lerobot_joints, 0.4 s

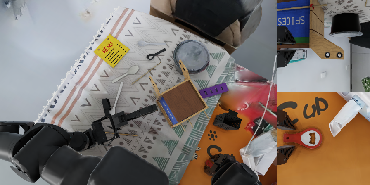R joints -96 -80 123 -148 145 -76 -27, 229 -318 17, -1 -1 -100, -99 15 0, 37. L joints 26 49 -44 -136 99 -22 -10, 305 26 152, 76 -65 0, 0 0 100, 14. Camera 164 18 1035, 19 11 -98, 49 -87 0
{"right_j1.pos": -96.3, "right_j2.pos": -79.5, "right_j3.pos": 122.8, "right_j4.pos": -148.4, "right_j5.pos": 145.4, "right_j6.pos": -76.0, "right_j7.pos": -26.6, "right_grip.pos": 34, "left_j1.pos": 26.4, "left_j2.pos": 49.1, "left_j3.pos": -43.6, "left_j4.pos": -136.1, "left_j5.pos": 99.4, "left_j6.pos": -22.4, "left_j7.pos": -10.2, "left_grip.pos": 13}

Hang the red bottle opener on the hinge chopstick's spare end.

{"right_j1.pos": -95.2, "right_j2.pos": -79.2, "right_j3.pos": 122.8, "right_j4.pos": -147.7, "right_j5.pos": 145.1, "right_j6.pos": -75.3, "right_j7.pos": -25.3, "right_grip.pos": 35, "left_j1.pos": 26.4, "left_j2.pos": 49.1, "left_j3.pos": -43.6, "left_j4.pos": -136.1, "left_j5.pos": 99.4, "left_j6.pos": -22.4, "left_j7.pos": -10.2, "left_grip.pos": 12}
